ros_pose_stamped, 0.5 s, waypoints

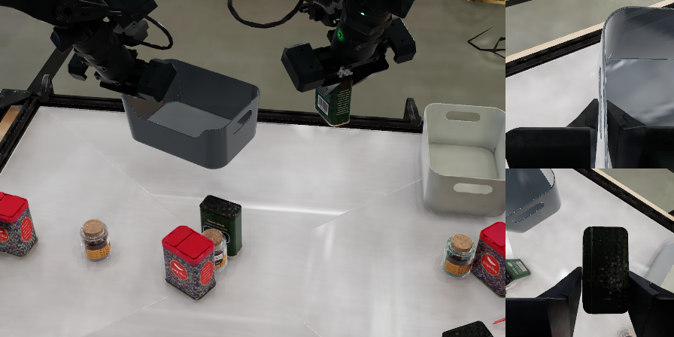R 152 -135 229, 35 18 -92, 52 -85 4, 32. L 243 181 127, 43 -26 -86, -41 -91 8, 2. Camera -747 -124 817, 76 9 -64, 12 -99 0
right_pose: {position: {x: 0.1515, y: -0.1352, z: 0.2288}, orientation: {x: -0.942, y: -0.270, z: -0.197, w: 0.037}}
right_gripper: {position: 0.0320}
left_pose: {position: {x: 0.2426, y: 0.1806, z: 0.1267}, orientation: {x: 0.946, y: -0.191, z: 0.246, w: 0.089}}
left_gripper: {position: 0.0019}

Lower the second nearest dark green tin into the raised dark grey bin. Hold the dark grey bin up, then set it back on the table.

right_pose: {position: {x: 0.1679, y: -0.0658, z: 0.2502}, orientation: {x: -0.894, y: -0.402, z: -0.186, w: 0.066}}
right_gripper: {position: 0.0000}
left_pose: {position: {x: 0.2120, y: 0.1142, z: 0.1346}, orientation: {x: 0.952, y: -0.156, z: 0.253, w: 0.078}}
left_gripper: {position: 0.0000}
